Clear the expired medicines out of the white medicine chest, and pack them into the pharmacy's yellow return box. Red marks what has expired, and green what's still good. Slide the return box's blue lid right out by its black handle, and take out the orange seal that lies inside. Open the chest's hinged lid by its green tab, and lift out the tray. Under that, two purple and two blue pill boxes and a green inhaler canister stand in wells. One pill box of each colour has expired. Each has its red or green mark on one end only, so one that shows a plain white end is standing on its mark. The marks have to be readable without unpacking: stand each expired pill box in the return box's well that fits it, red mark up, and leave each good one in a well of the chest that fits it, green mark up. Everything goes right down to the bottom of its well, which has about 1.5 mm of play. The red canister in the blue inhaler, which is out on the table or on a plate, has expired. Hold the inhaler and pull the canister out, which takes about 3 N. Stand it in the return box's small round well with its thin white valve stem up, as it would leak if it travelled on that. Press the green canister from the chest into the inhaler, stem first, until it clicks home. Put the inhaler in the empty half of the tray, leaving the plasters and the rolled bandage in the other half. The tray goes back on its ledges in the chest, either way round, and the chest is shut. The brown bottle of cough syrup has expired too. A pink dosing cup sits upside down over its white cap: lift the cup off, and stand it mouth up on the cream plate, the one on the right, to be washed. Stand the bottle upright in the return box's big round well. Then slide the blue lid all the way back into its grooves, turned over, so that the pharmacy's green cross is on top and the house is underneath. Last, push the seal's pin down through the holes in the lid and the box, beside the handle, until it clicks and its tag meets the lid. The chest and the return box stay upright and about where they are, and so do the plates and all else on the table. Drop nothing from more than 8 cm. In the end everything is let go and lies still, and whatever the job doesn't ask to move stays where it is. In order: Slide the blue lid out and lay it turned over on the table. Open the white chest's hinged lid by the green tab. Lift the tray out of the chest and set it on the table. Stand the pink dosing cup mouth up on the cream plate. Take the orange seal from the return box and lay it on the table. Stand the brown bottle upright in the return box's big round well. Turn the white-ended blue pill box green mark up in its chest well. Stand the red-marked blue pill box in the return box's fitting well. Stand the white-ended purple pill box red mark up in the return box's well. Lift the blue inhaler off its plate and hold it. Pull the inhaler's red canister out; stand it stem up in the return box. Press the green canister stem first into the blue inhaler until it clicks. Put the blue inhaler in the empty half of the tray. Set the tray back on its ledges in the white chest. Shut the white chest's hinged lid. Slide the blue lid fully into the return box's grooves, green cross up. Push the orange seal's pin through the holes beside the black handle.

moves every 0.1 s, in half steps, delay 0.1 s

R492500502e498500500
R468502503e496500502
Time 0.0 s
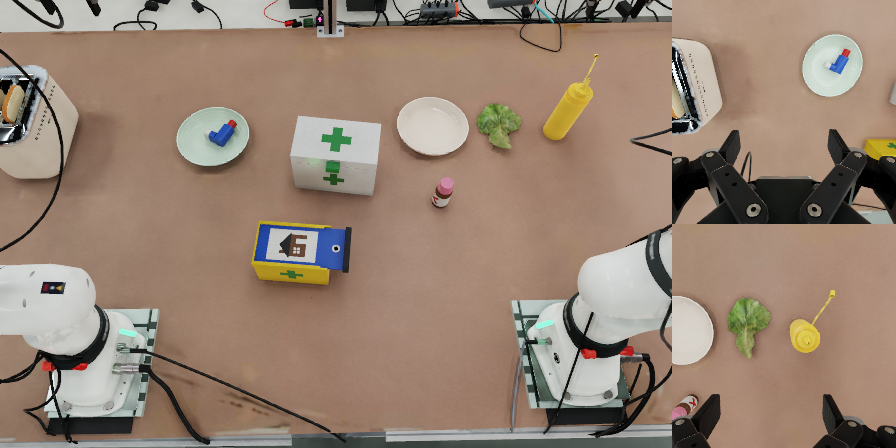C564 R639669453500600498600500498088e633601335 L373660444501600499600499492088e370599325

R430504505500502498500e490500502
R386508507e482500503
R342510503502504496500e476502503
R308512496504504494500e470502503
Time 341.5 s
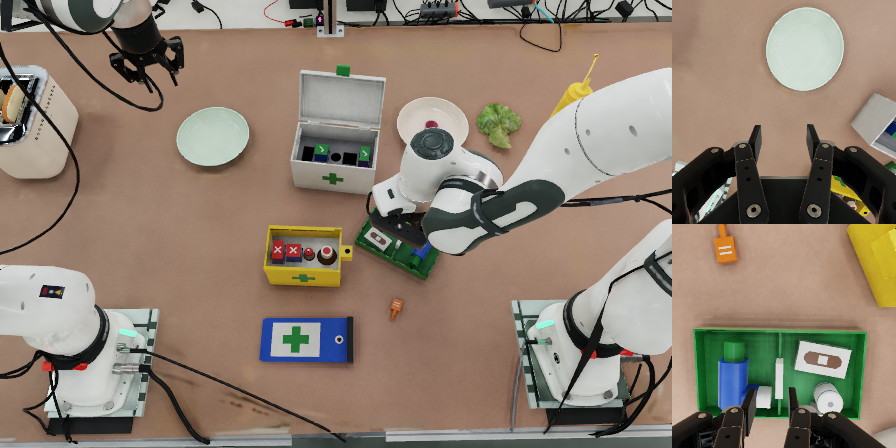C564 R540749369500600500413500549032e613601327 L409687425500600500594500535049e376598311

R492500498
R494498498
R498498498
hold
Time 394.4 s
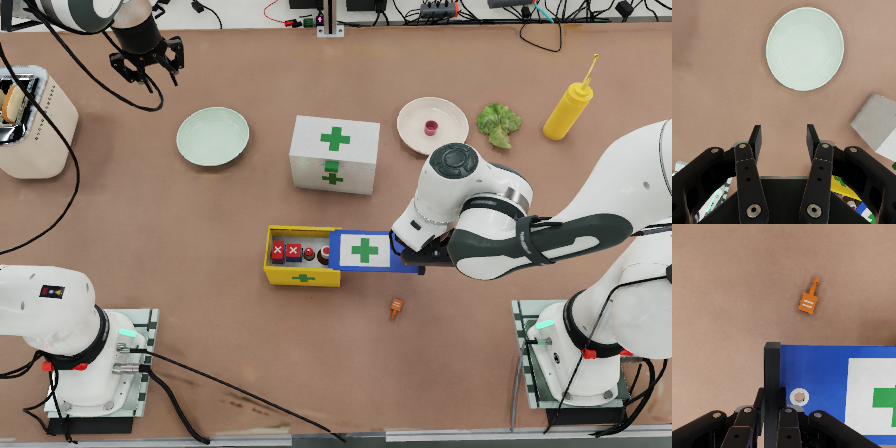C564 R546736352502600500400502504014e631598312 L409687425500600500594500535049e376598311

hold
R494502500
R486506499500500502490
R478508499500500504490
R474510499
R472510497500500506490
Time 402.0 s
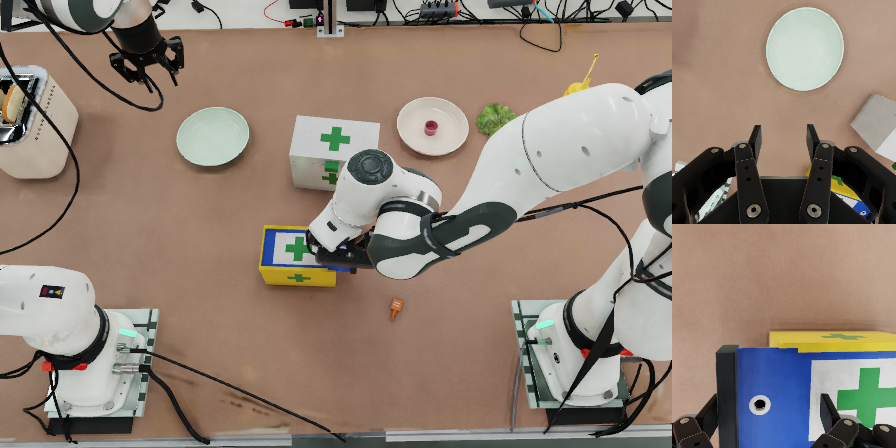C564 R500742353486599500401486503085e600606328 L409687425500600500594500535049e376598311

R496498500
R498498502
hold
hold
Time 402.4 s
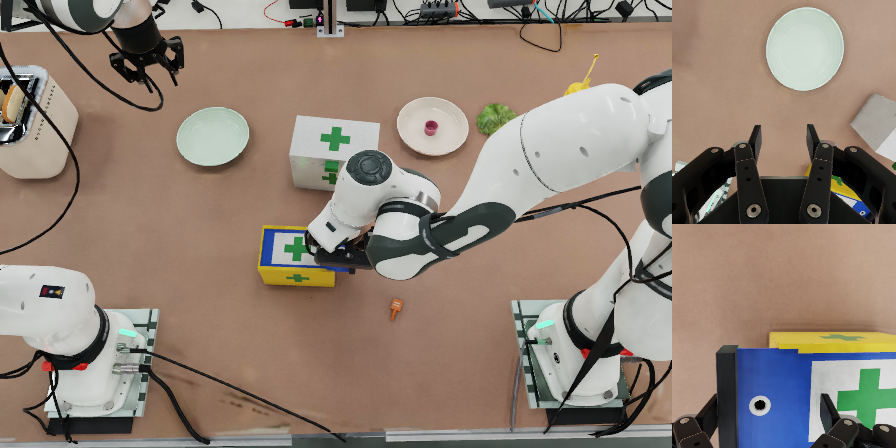C564 R499742353485599501401485503085e599606328 L409687425500600500594500535049e376598311

hold
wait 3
R512476501
R522452499
R534434497498500502500
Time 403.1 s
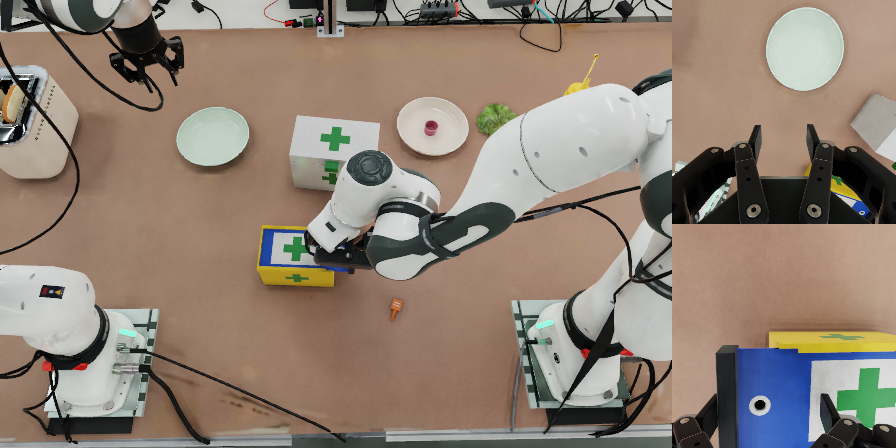C564 R499741353485599501401485503085e601605327 L409687425500600500594500535049e376598311

R546420494496502500500
R565430481486502501460
R581446470478504499460
R606472455468506499461
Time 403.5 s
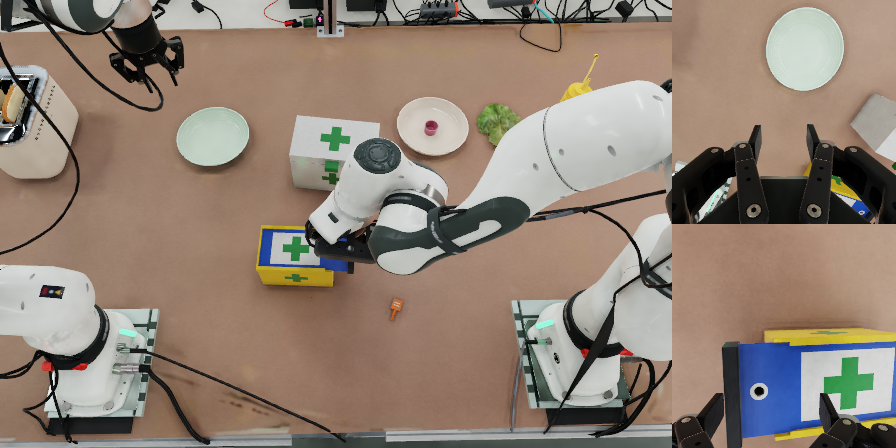C564 R501732352480598495402481508059e607602324 L409687425500600500594500535049e376598311

R621490445460508498478
R604498453466504499493
R604498449464504498500
R605496441460506498500
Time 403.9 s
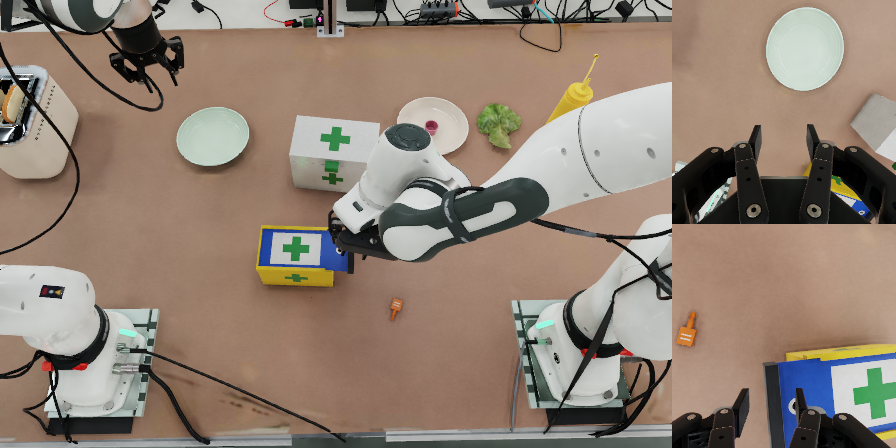C564 R511732347479596482403482515044e613600322 L409687425500600500594500535049e376598311

R592492448464504498500
R592498446460506500500
R595502440454508502500
R593520438446508502500
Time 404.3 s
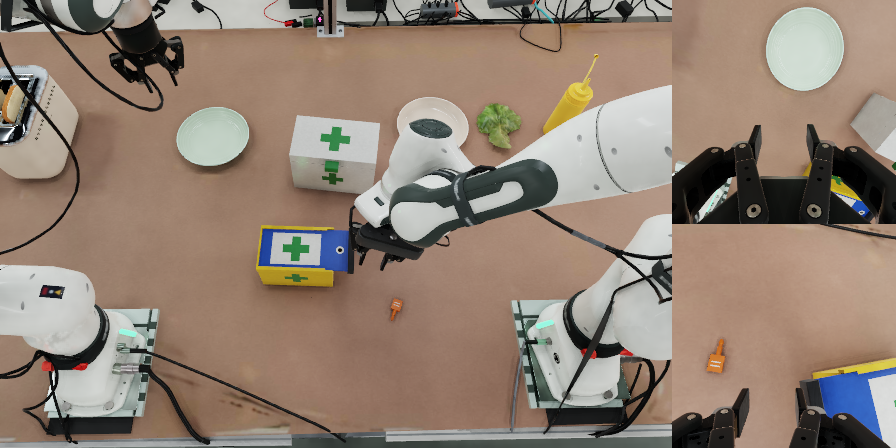C564 R521735341478591466404486524044e617600321 L409687425500600500594500535049e376598311

R589534442444508502500
R574546449444508500500
R558554455446508500500
R538544464458504500500
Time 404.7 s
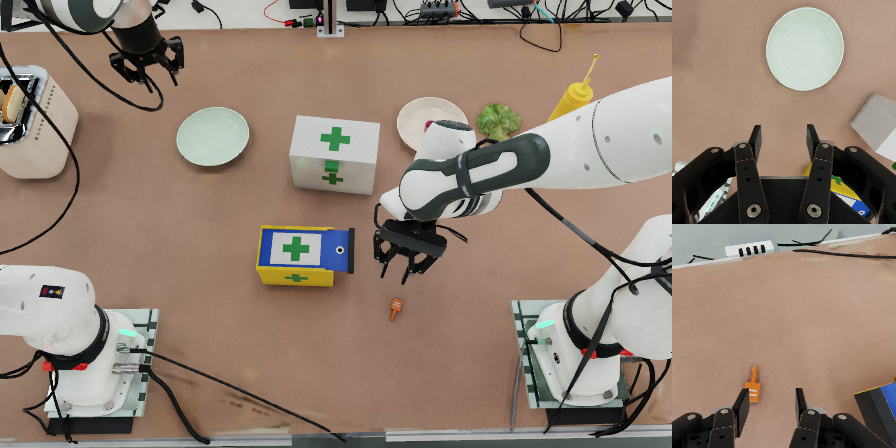C564 R532741335477581446405494532044e615600324 L409687425500600500594500535049e376598311

R523542469466502503500
R511530472472502503500
R503522474474500505500
R499508480478500507500
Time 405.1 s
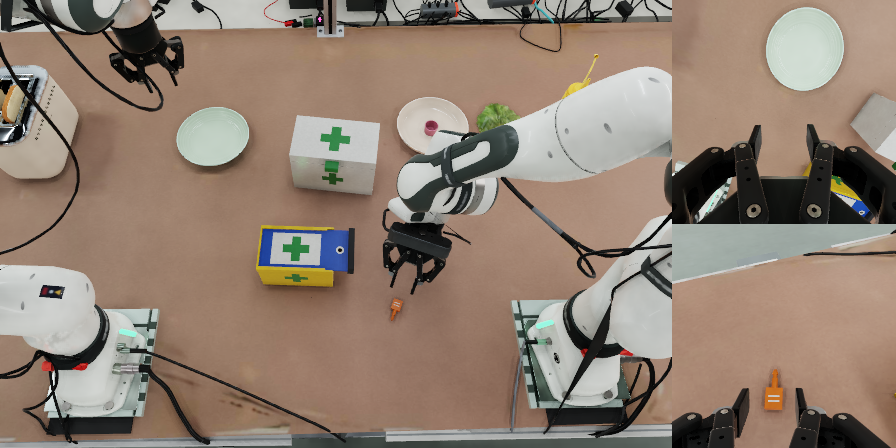C564 R537751333478575437406501534044e607603331 L409687425500600500594500535049e376598311

R497504484482500507500
R495502486486500509500
R495500484488500509500
R495500484488500509500
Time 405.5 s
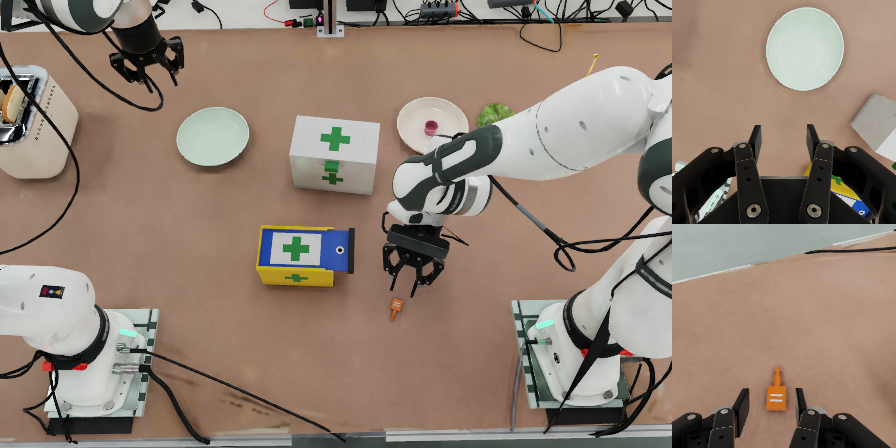C564 R537753333478573436406502535044e604605333 L409687425500600500594500535049e376598311

R495502484490500510500
R495504486490500508500
R495502488492500508500
R494496490492500508500
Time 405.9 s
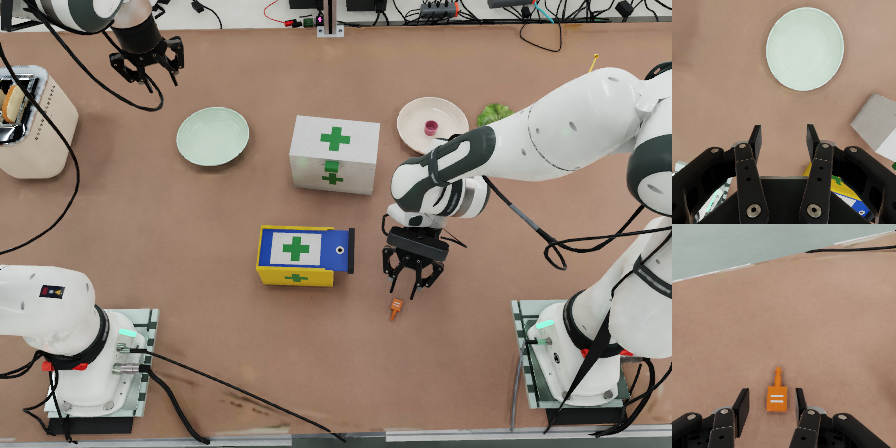C564 R537756332478573435406502534044e602606334 L409687425500600500594500535049e376598311

R494492490492500510500
R494490490492500510500
R496488490492500510500
R496488490492500508500
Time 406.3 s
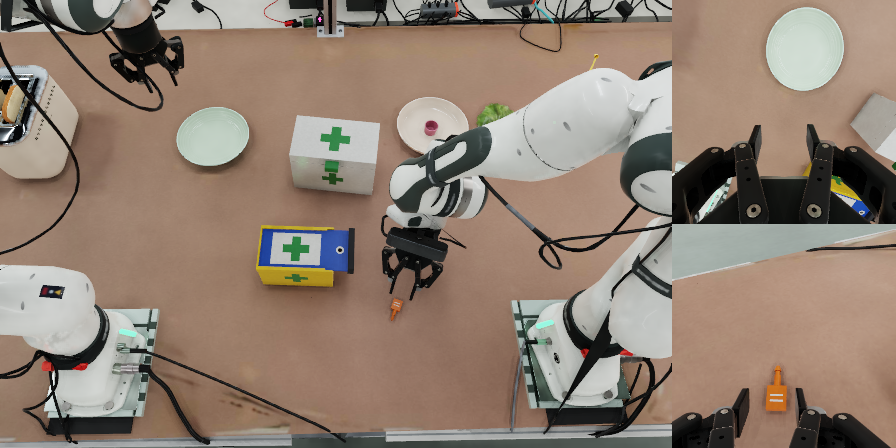C564 R536756332477572435406502534044e601607335 L409687425500600500594500535049e376598311

R499488488492500506500
R498488490494500504500
R500492492
R500494494
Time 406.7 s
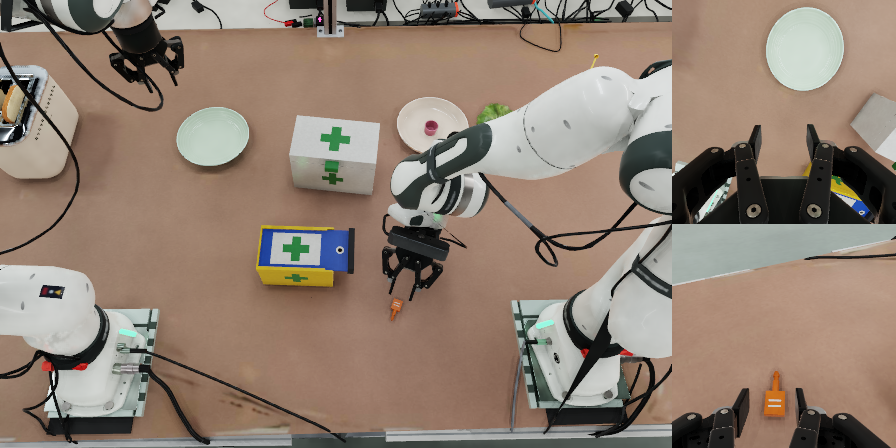C564 R536755331475570432406500534044e601607335 L409687425500600500594500535049e376598311

R500496496
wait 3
R500508496
R498518494
R498530492
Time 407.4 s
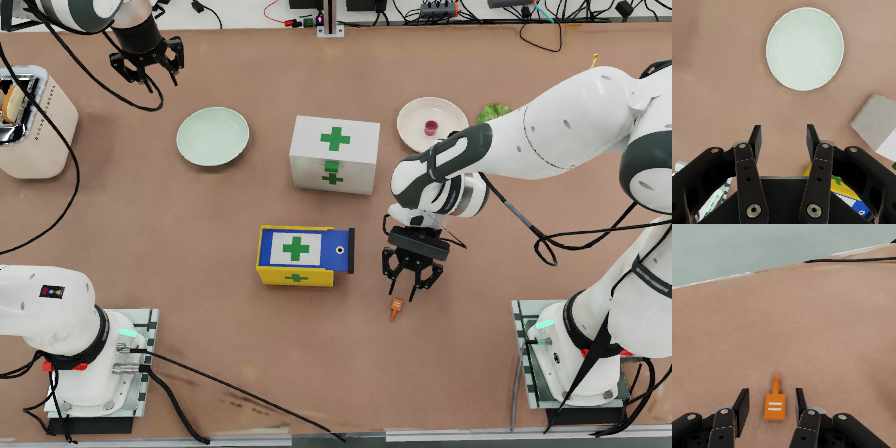C564 R535755331475569432406500535044e600607336 L409687425500600500594500535049e376598311

R500540492
R500546494
R500546498
R496542502
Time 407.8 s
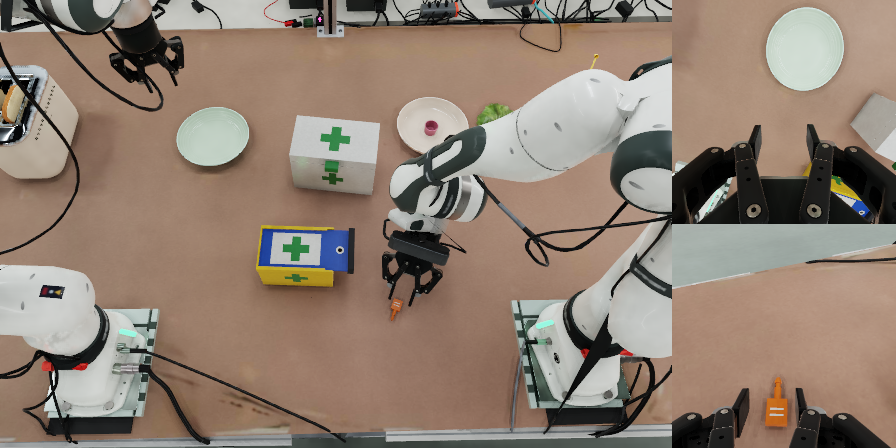C564 R536758329475568431406500535044e599608337 L409687425500600500594500535049e376598311

R494540504
R494536504
R494536504
R494534504e485516523
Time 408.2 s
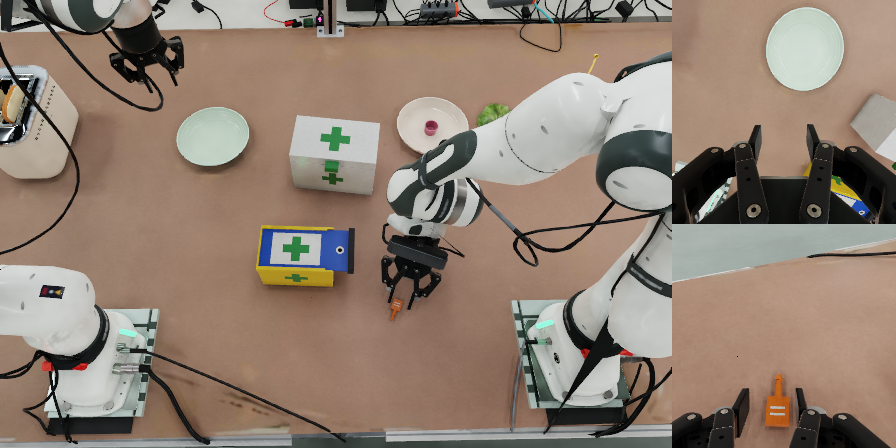C564 R536761328475568431406500535044e596610339 L409687425500600500594500535049e376598311

R496528506e489514522
R496522508
R498516510
R500516510
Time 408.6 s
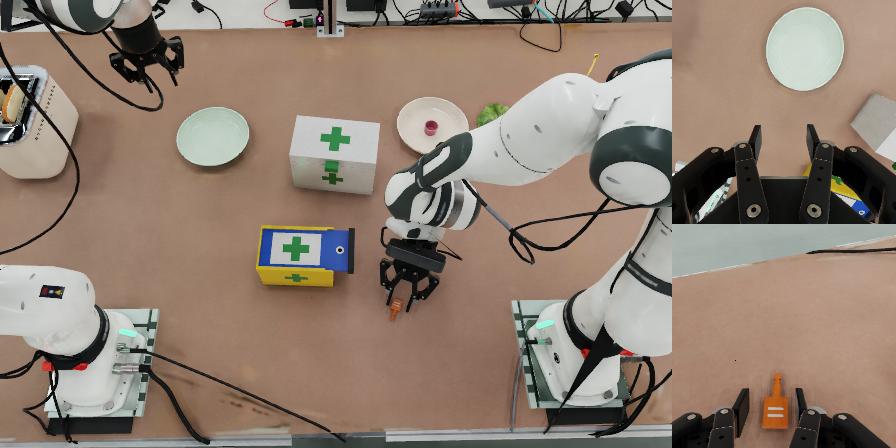C564 R535763328474568431406500535044e595611340 L409687425500600500594500535049e376598311

R500516508
R502516508
R502514506
R502510504
